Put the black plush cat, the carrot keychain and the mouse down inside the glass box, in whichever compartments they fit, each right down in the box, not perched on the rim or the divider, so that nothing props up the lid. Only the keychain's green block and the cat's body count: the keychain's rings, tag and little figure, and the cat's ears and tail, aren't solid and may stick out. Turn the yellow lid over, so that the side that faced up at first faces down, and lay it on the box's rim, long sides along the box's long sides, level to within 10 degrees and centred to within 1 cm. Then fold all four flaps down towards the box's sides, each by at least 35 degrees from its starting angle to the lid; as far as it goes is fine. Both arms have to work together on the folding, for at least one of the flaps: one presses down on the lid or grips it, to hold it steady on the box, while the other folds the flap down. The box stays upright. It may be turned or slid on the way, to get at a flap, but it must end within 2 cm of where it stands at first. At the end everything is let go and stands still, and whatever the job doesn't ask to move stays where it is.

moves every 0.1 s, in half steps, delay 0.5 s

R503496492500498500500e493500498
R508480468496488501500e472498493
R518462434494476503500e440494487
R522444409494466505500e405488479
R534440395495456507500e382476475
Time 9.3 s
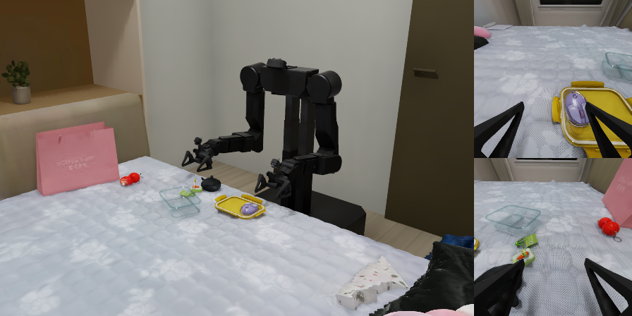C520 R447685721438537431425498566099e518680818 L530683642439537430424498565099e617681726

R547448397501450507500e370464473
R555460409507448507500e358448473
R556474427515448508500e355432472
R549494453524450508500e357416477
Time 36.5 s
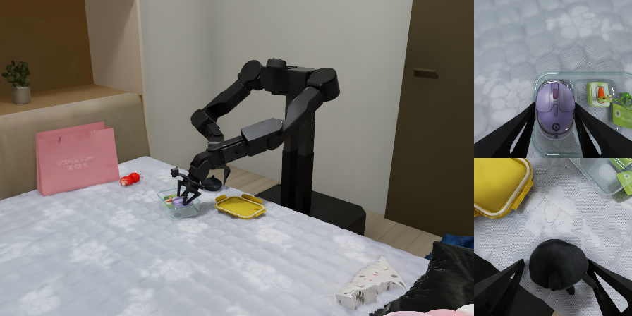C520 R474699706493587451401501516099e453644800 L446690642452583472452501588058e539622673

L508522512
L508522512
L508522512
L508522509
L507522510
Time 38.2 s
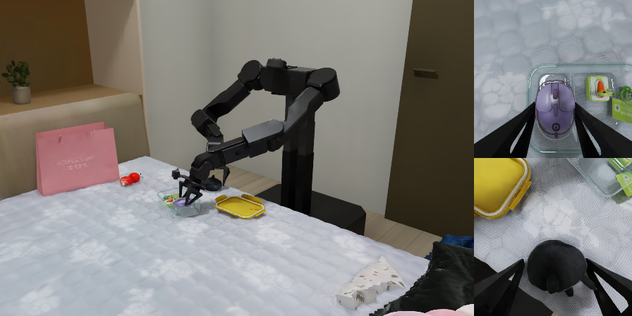C520 R474700706492587451401500516099e453644800 L447693646454585475452499588058e540624674

L497496497
L497496500
L497496500
L497496500
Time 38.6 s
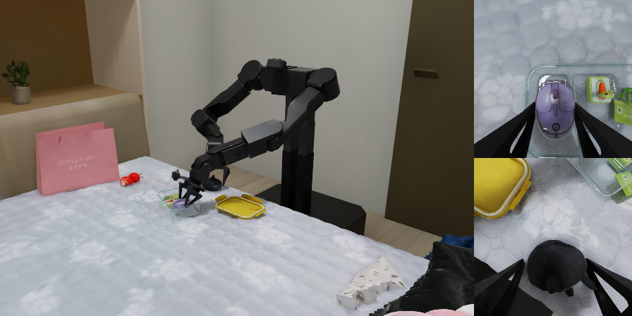C520 R474700706492587451401500516099e453644800 L447694645453585475452499588058e539624674

L497496500
L497496500
L497496500
L497496500
L497496500
hold
L497496500
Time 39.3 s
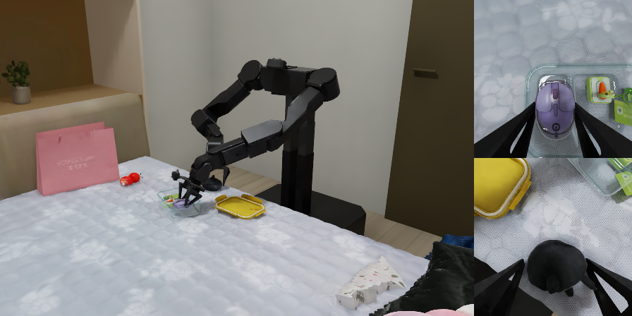C520 R474700706492587451401500516099e453644800 L447694645453585475452500588058e539624674

R500500500499500501495 L497498500500500500514
R500500500499500501495 L499498501500500500505
R501500501500500500492
R501500499500500500492
R501500499500500500492
R500500500500500500492
R500498500500500500492
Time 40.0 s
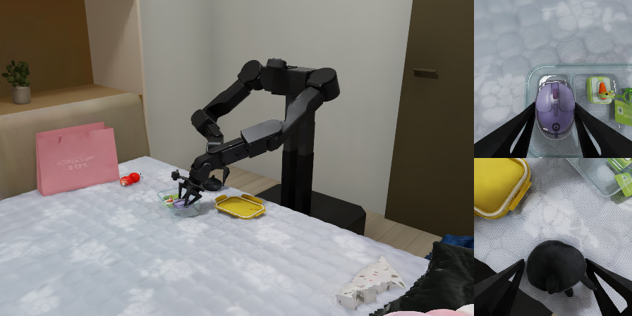C520 R474700706492587451401500516096e453644800 L447694645453585474452500588058e539624675

R500500500500500500492
R500500500500500500492
R500500500500500500492
R500500500500500500492
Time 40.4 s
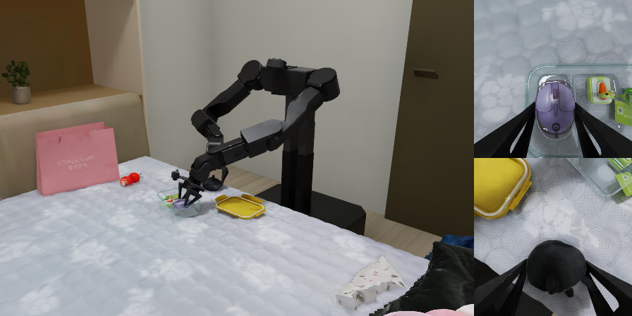C520 R474700706492587451401500516084e453644800 L447694645453585474452500588058e539624675

R500500500500500500492
R500500500500500500492
R500500500500500500495
R500498500500500500495
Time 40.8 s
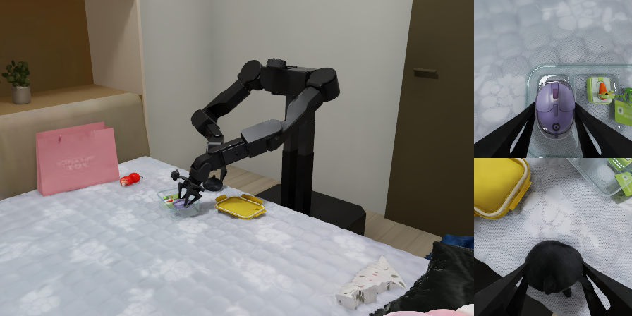C520 R474700706492587451401500516071e453644800 L447694645453585474452500588058e539624675

R500476500500500500506 L500480500
R500452500 L500462500
R489422485497508500500 L515442486498502504492
R479396468496516501500 L537430463497500506492
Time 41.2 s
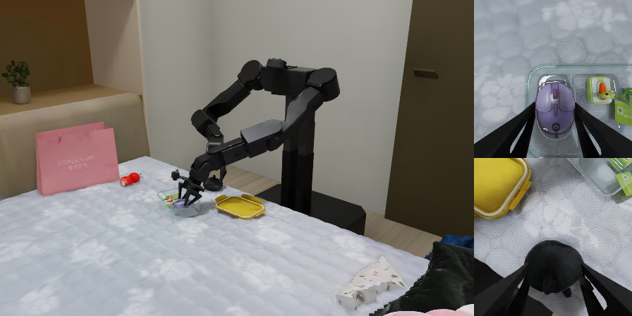C520 R474700706492587451401500516068e453644800 L447694645453585474452500588058e539624675

R453402431491536502500 L572440434497500508492
R448422404490550501500 L594460422497502508492
R447454392493556501500 L605472420498500507492
R425474398497564503500 L609482424498500507492
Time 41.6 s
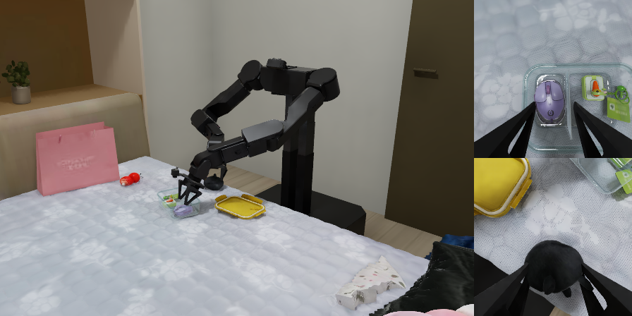C520 R474697707492588454402500518068e453644799 L447691647454585475452500588059e542624672

R415490404501566501500 L587488447500500506492
R416494403501566501500 L568490459501500504492
R428496422501556501500 L529492481501500504495
R440498441501544501500 L507496499
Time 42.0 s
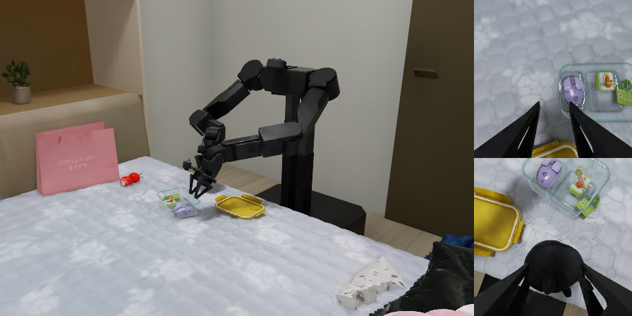C520 R466682695478587456411501545068e453641786 L461680634451582472452501588045e559623659

R459500476501526501500 L497502508
R473500497503512500500 L498504504
R481498506 L499504501
R486494502
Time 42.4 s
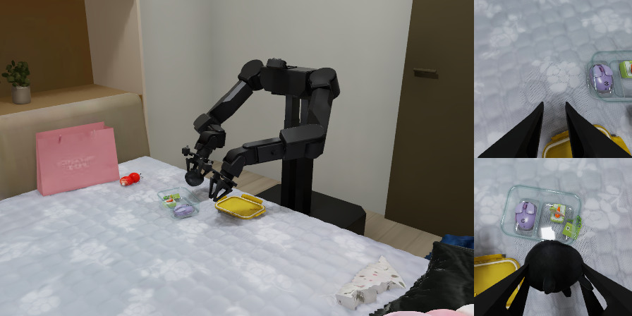C520 R454680675462587469439501579068e460640762 L479678621449581470452502588034e577622651

R486494502
R487494504
R489492502
R490494501
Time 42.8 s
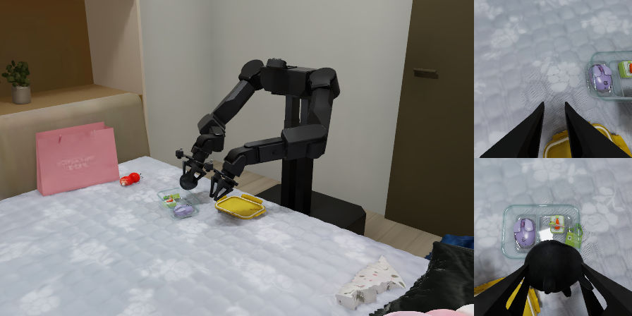C520 R450680669458587475450500587068e466638751 L479677622448580471452502588033e578622650

R493496501
hold
hold
hold
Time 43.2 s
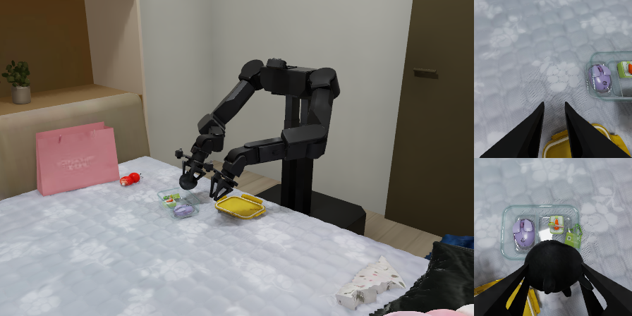C520 R449680670457587476451500587068e466637751 L478677622448580471452501588033e578623650

hold
hold
R488508492
R475516485
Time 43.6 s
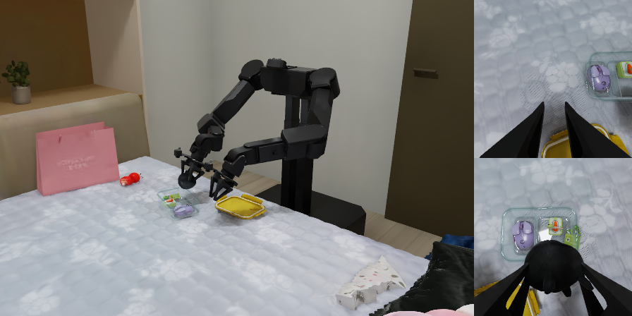C520 R448679670457587476451500587068e465637752 L478677622448580471452500588033e578623650

R470532485
R477540478
R495546483
R505548493
R511552498
R517560501502498493500
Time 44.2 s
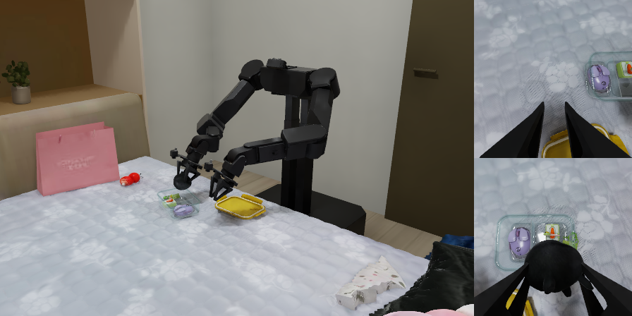C520 R442681669455586476451499587068e465637752 L478677622448580471452500588033e578623650

R524558502502498493500
R521548502503500494500
R520530498503498494500
R521516497
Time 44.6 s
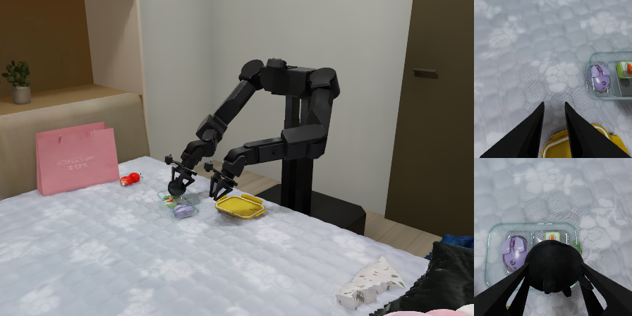C520 R437686666454585475452499588068e468638749 L478677622448580471452500588033e578623650

R519510497
R519510497
R519510497
R519510497
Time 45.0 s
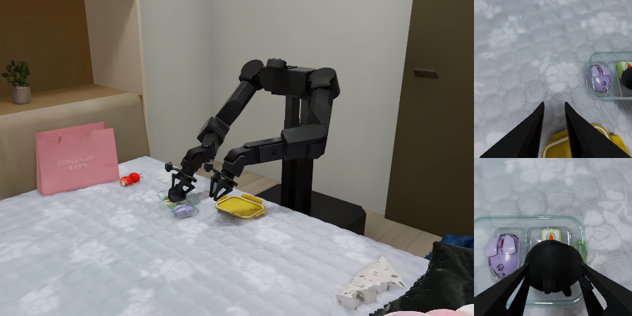C520 R437693667454585476452499587068e470641749 L478677622448580471452500588033e578623650

R517508495
R513506496
R509504498
R504504502
hold
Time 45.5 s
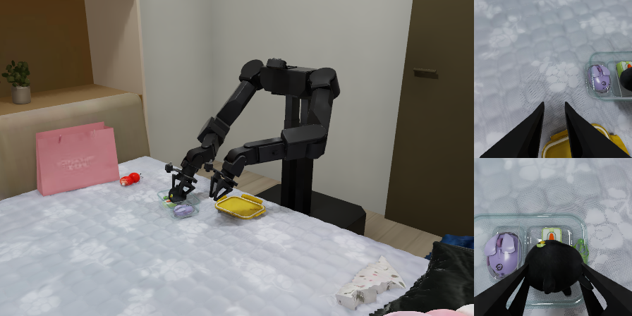C520 R438695667455586476451499587068e470641749 L478677622448580471452500588033e578623650

hold
hold
hold
R500500500500500500514
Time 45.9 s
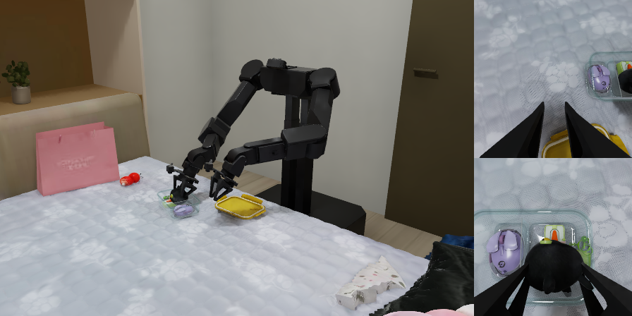C520 R440695666456587476451499587068e471641749 L478677622448580471452500588033e578623650

R500502500500500500507
hold
hold
hold
hold
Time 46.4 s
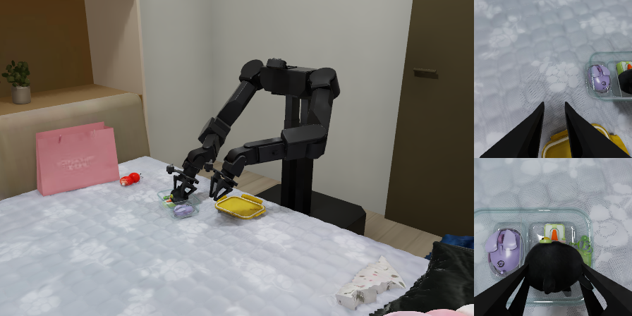C520 R440696666456587476451499587070e471641749 L478677622448580471452500588033e578623650

hold
R498474504
R503448506
R514422503496478504514
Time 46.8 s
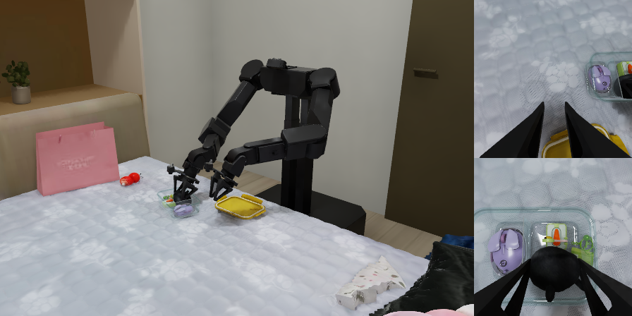C520 R440696666457587475450500587075e471641749 L478677622448580471452500588033e578623650

R518406502493456507514
R525426507491440508508
R534452507493430507500
R548476513496428501500
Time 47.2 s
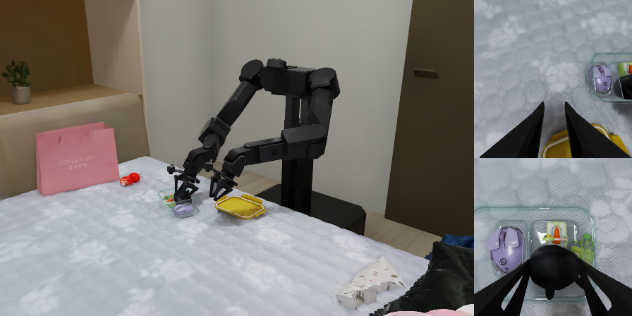C520 R441696667458588477452499588075e471641749 L478677622448580471452500588033e578623650

R549490521497430500500
R546496523499430501500
R540494523497432503500
R537490520497432503500
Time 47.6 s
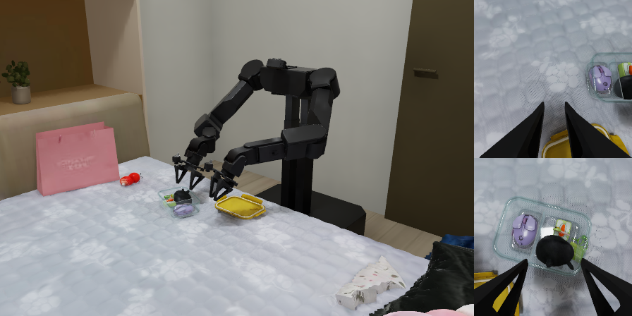C520 R447684669467588464426500567087e461639760 L478677622448580471452500588033e578623650

R533486518498432504500
R528482515498434504500
R525486515498436504500
R518496519500436503500
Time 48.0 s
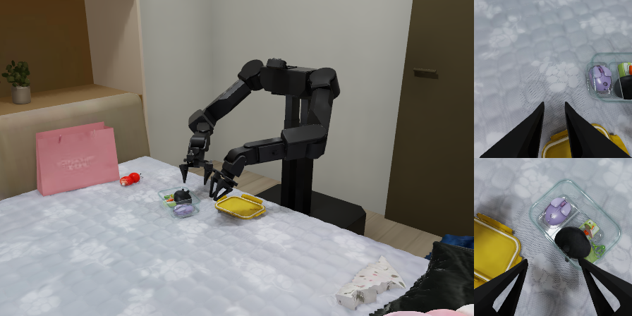C520 R457683672489587453403501525087e454637771 L478677622448580471452500588033e578623650

R516496518500436503500
R507494507501452504500
R507494499500464506500
R506494492498480504500
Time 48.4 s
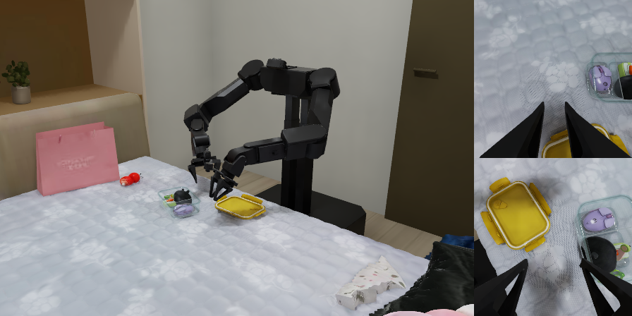C520 R471683677519586453407501464087e448630775 L478677622448580471452500588033e578623650

R495496491
R488494492
R489492494
R492492494
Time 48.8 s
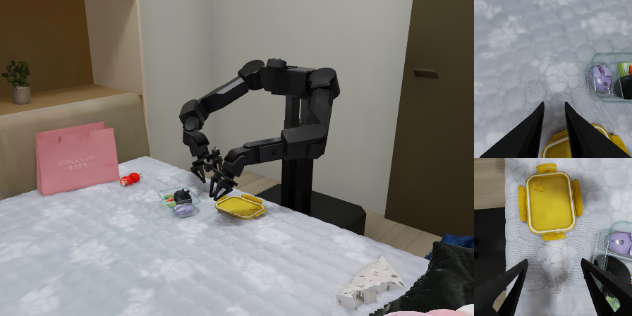C520 R477683682537586466430502429087e447623771 L478677622448580471452500588033e578623650

R493494495
R496496498
R499498499
hold
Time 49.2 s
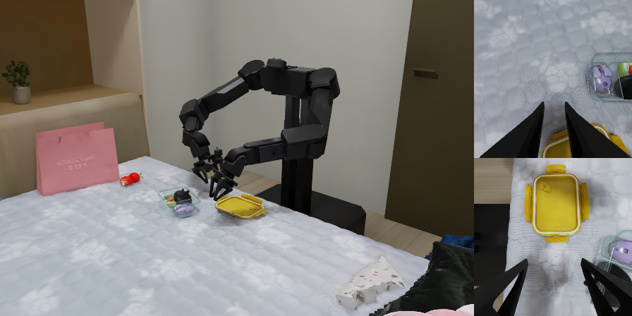C520 R478683682539586468434502425087e447622769 L478677622448580471452500588033e578623650

hold
hold
hold
R507520490
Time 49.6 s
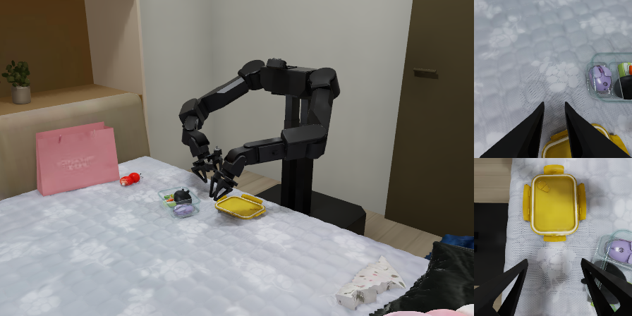C520 R477682681538587467434501425087e448621768 L478677622448580471452500588033e578623650

R516540482
R534562477
R542578478
R539582486504500496500
R530570489
R520552492
R516544494
R511530500
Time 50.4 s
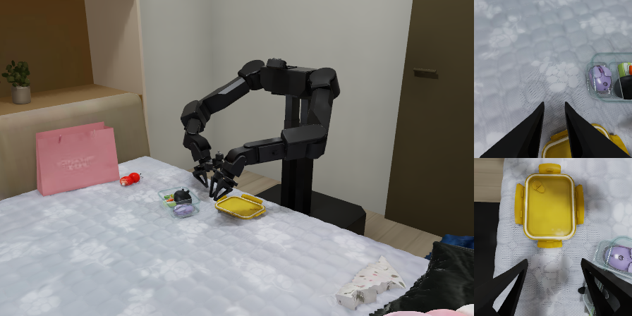C520 R479688676536587466435497424087e450623763 L478677622448580471452500588033e578623650

R508520506
R505512509
R507510507
R505508506
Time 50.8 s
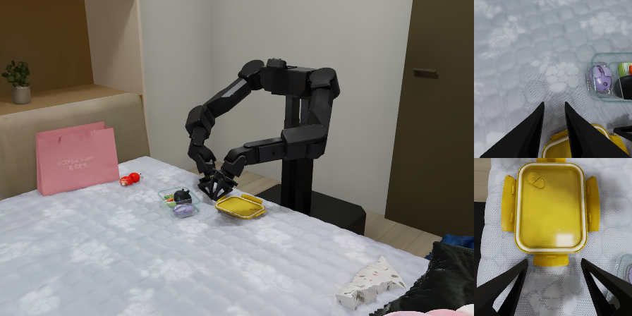C520 R484699672537586466435498424087e456628757 L478677622448580471452500588033e578623650

R503504503
hold
hold
R501504501
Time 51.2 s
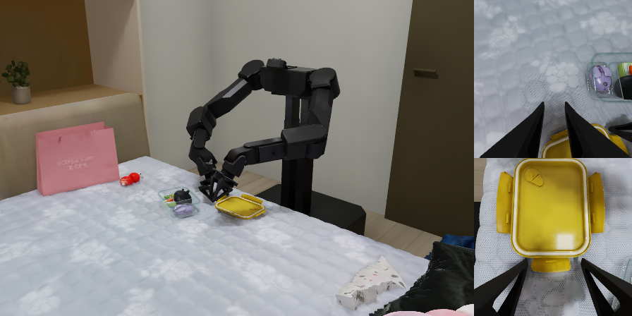C520 R485701672537587467435499424087e457629756 L478677622448580471452500588033e578623650

R500506503
R500504503500500500460
R499504501501500501460
R499502499501500501460
R497500500500500500460
R497500500500500500460
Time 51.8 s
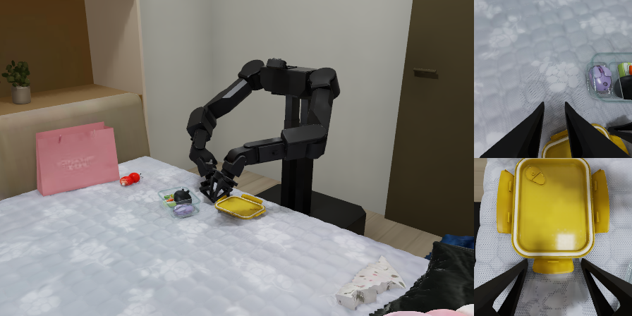C520 R485702672538586467435500424087e457630756 L478677622448580471452500588033e578623650

R496502498501500501460
R500476500
R506452500
R517414498
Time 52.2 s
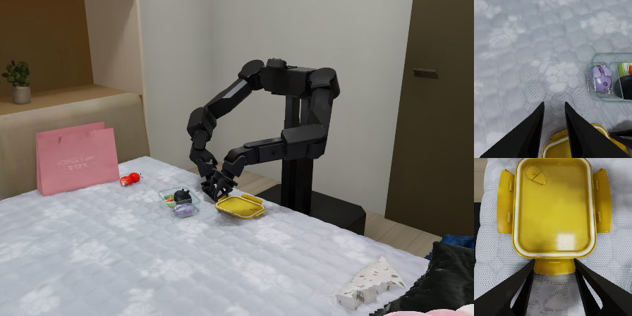C520 R486702673538586467434500424062e457630756 L478677622448580471452500588033e578623650

R520388498492498497490
R523366498487496498490
R528362507490494498490
R520366525494500500490
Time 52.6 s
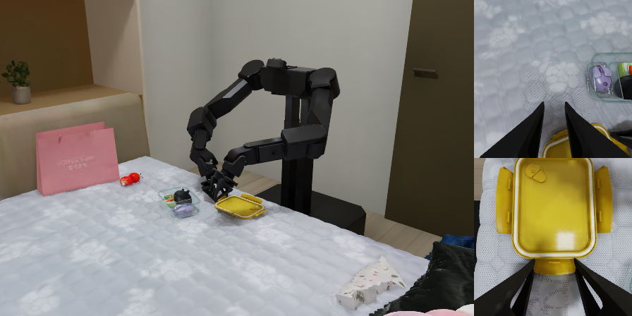C520 R485702673537588469434501425062e457630756 L478677622448580471452500588033e578623650

R513368537496508501490
R492374559498520504490 L484500518
R478382574504530507490 L466500534
R469388585505536509490 L441500560
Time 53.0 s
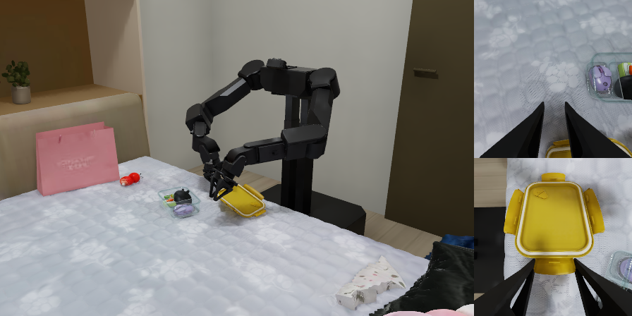C520 R488688675536588470432503426062e453626761 L478677622448580471452500588033e578623650

R467390585505538509490e460422580 L429500571
R466394588507538510490e464406576 L441500560
R456398592509540516490 L457500542
R475420577508530509490 L484502512
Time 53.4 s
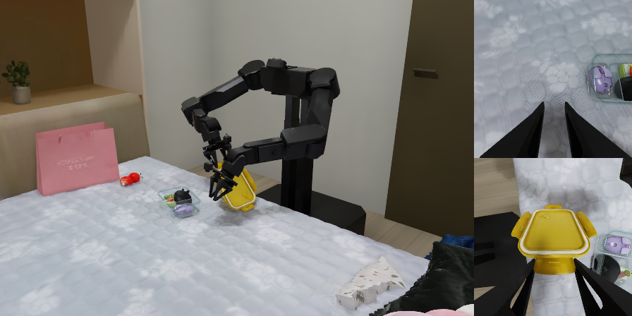C520 R486665684529591470421505439062e445618772 L477677623448580471451500587033e576623651

R489438559505520506490e490430545 L500502494
R497456527498508504490e495444524 L506500489
R501472513495496507490 L505498490
R508494506 L505498490
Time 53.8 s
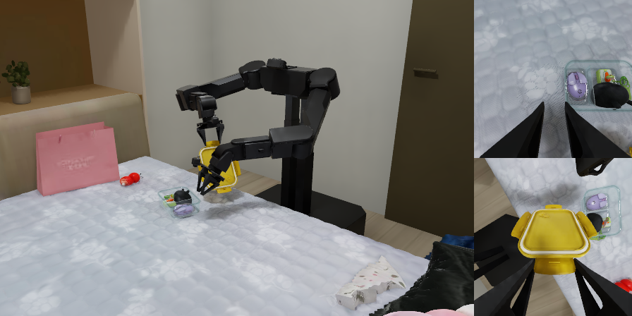C520 R474647701511595472404503471062e438605787 L464677637446580473453498588033e566625656

R510498505 L502498493
R508498506 L500496494
R508498506 L500496497
R504498504
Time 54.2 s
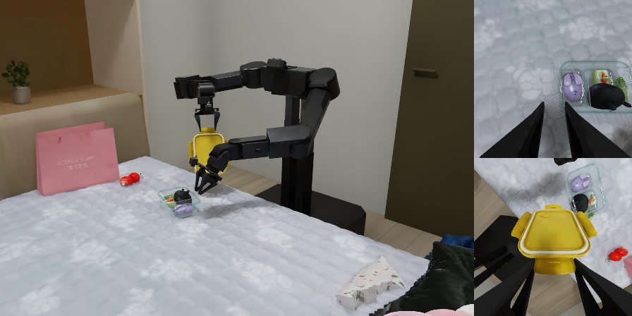C520 R470637710503597475401500486062e436595794 L463678638447580473453499588033e564625657

R503498503
hold
hold
hold
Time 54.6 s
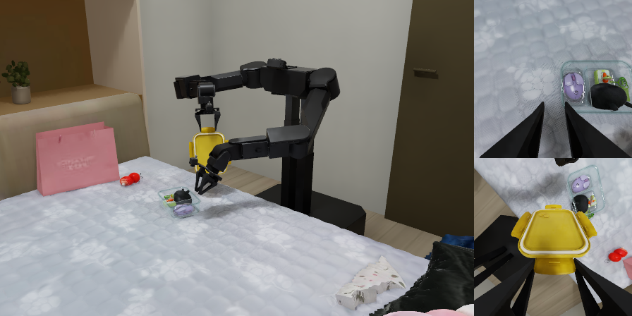C520 R471637711504597475401500485062e436595794 L463678638447580472453499588033e564625657

hold
L486512499
L473524500
L460542501
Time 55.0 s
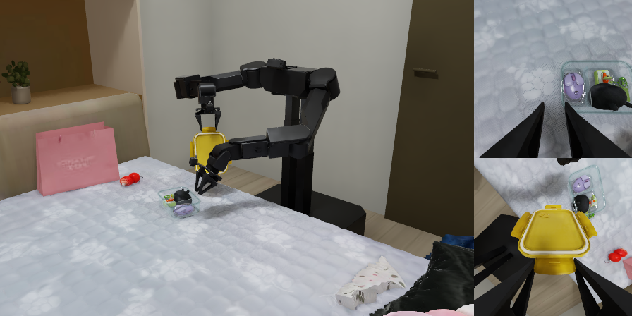C520 R471637711504597475401500484062e436595795 L463678638447580472453500588033e564625657

L450552511
L462556505
L479556492
L496546484502496496500
L504540483502494496500
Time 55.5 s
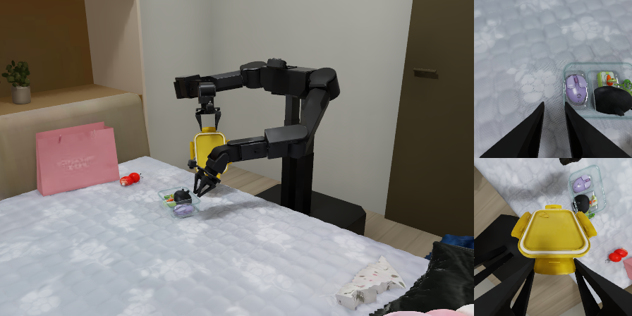C520 R471637711504597475401500484062e436595795 L461680636447580471452500588033e561625658

L500522494
L498512504
L495504510
L497504508
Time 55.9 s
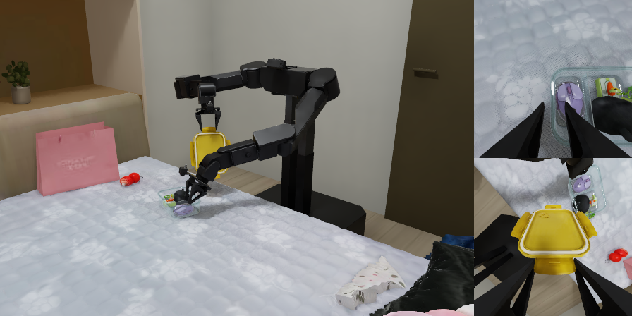C520 R471637711504597475401500484062e436595795 L453689638447580472454500589033e550626665

L497504508
L497504508
L497504508
L498504504
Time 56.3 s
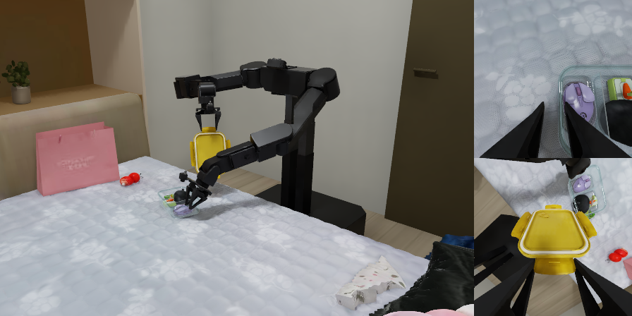C520 R471637711504597475401500484062e436595795 L453693635448580471452501588033e548626667

hold
hold
hold
hold
L500500500500500500467
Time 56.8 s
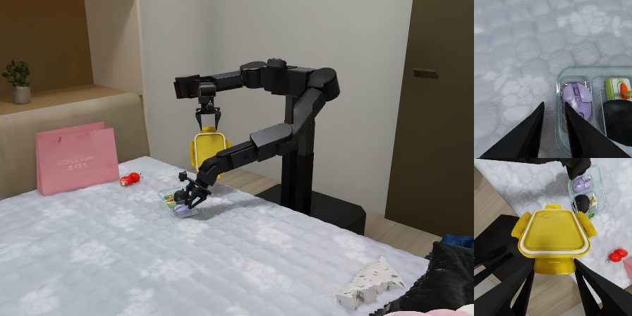C520 R471637711504597475401500484062e436595795 L453693636448580471452500588033e548626667

L500500500500500500467
L500500500500500500483
L503500497500500500495
L503500497500500500495
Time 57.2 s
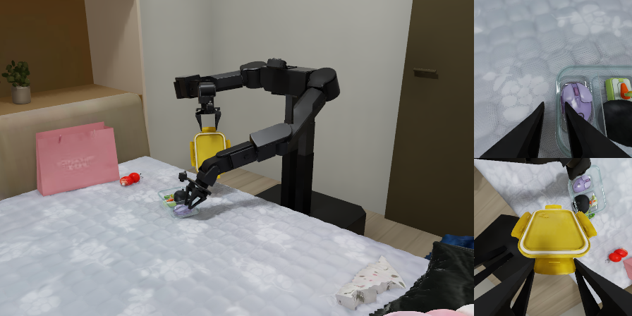C520 R471637711504597475401500484062e436595795 L453693636448581471452500588033e548626667

L503500497500500500495
L508498503500502500495
L518498505500504500495
L536498510500510500495
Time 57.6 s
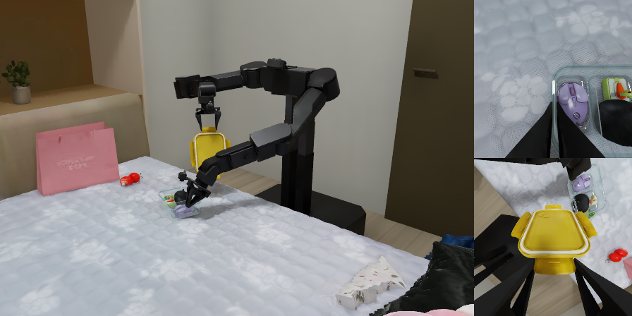C520 R471637711504597475401500484062e436595795 L452693637448580472453500588006e548626667

L550500514500514500495
L561500520499516501495
L564500525499518501495
L564500531499520501495
L562498532497520500495
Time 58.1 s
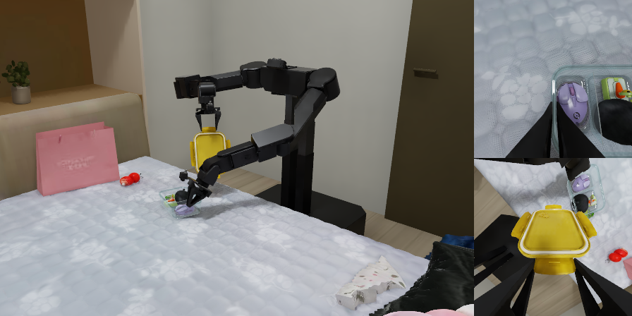C520 R471637711504597475401500484062e436595795 L454692638447581473453499588006e551627666

L564500534500520500495
L564500534500518500495
L560500530500516500495
L555500528500516500495
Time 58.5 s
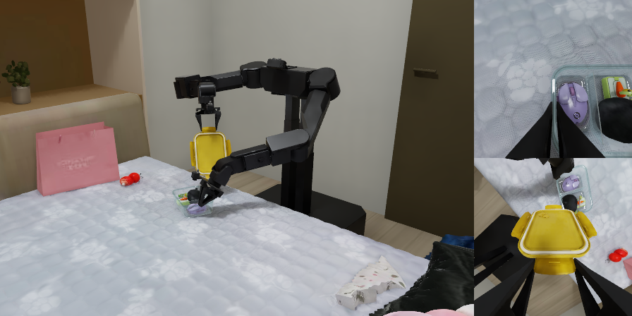C520 R471637711504597475401500484062e436595795 L465693639446581477459499591006e564630659

L540500523499512501495
L530500518497510500495
L515502513499506499495
L508502509
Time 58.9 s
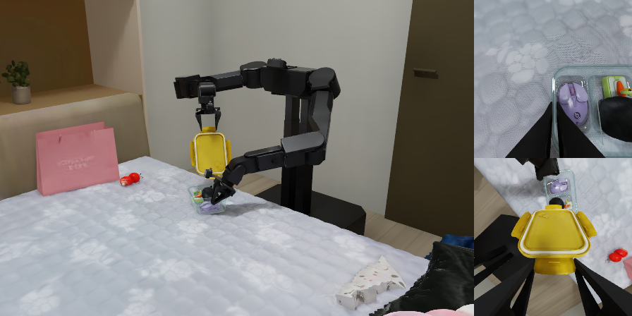C520 R471637711504597475401500484062e436595795 L478693644443580483471499596006e579632654

L505502506
L505502506
L505502506
L504502504
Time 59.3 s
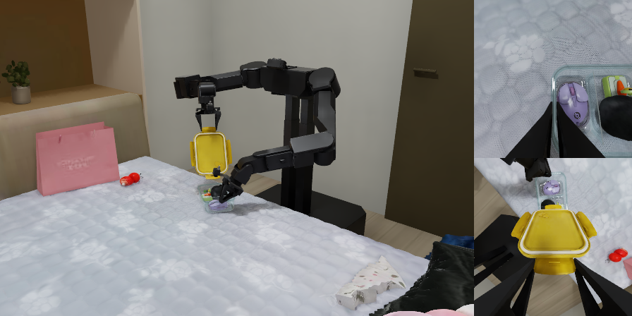C520 R471637711504597475401500484062e436595795 L485693647442580486476500597006e587632652

L504502502
L503502500
L503504500
hold
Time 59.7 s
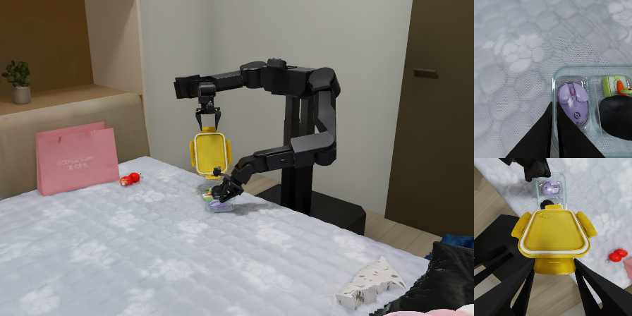C520 R471637711504597475401500484062e436595795 L485692647442580486477500597006e587632652

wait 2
L501502501500500500521
L501502501500500500521
L500498500500500500516
L497494497
L496494498
L496494498
